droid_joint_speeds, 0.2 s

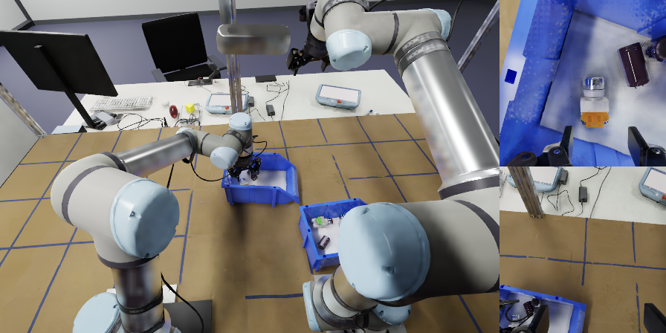R joints 90 -92 73 -101 -90 -6, 579 -243 547, 50 0 -87, 9 -99 5, 87. L joints -117 -114 -94 -60 91 -39, 506 -19 122, 5 1 -100, 22 -98 0, 53. Camera -125 -33 915, 66 -1 -75, -5 -100 -3

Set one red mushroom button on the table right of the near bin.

[0.00, 0.00, 0.00, 0.00, 0.00, 0.00, 0.00, 0.01, 0.03, 0.11, -0.19, -0.02, 0.01, 0.39]
